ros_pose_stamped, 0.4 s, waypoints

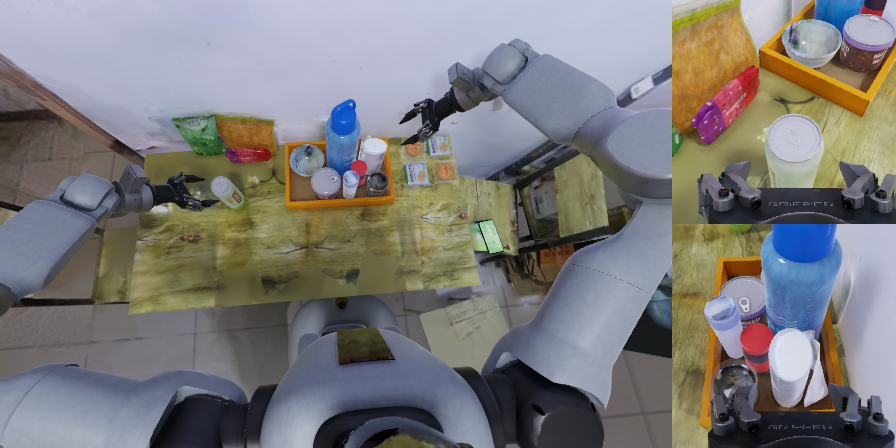R 613 -205 233, 5 57 -82, 100 -8 0, 69. L 506 386 165, 34 -55 -76, -84 -54 0, 86. Camera 160 34 957, 25 -3 -97, -8 -100 1
right_pose: {position: {x: 0.6129, y: -0.2048, z: 0.2333}, orientation: {x: -0.699, y: -0.648, z: -0.223, w: 0.204}}
right_gripper: {position: 0.0694}
left_pose: {position: {x: 0.5064, y: 0.3856, z: 0.1652}, orientation: {x: 0.823, y: -0.452, z: 0.300, w: 0.166}}
left_gripper: {position: 0.0856}

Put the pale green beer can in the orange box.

right_pose: {position: {x: 0.6129, y: -0.2045, z: 0.2333}, orientation: {x: -0.699, y: -0.648, z: -0.222, w: 0.204}}
right_gripper: {position: 0.0692}
left_pose: {position: {x: 0.5244, y: 0.3578, z: 0.1253}, orientation: {x: 0.823, y: -0.452, z: 0.300, w: 0.165}}
left_gripper: {position: 0.0864}
